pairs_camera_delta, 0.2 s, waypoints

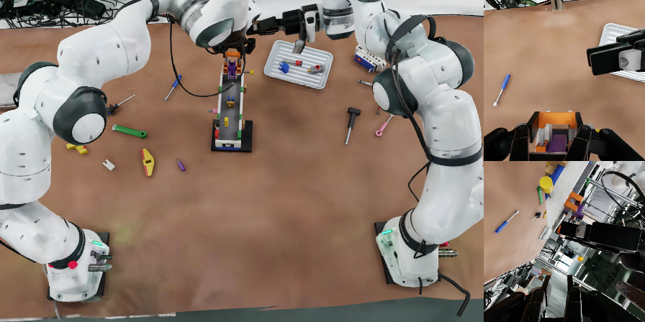R 25 -431 1219, -98 17 6, -4 10 -99, 26. L -29 -351 1217, -1 16 99, 100 5 1, 52. Camera 1221, 0 -43 -90

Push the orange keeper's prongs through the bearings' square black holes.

R: position x=+0 y=+0 z=+0 rotation rx=-0.6 ry=+0.1 rz=+0.3 grip=+1 | L: position x=+0 y=+5 z=-2 rotation rx=+0.1 ry=+0.3 rz=+0.0 grip=-40
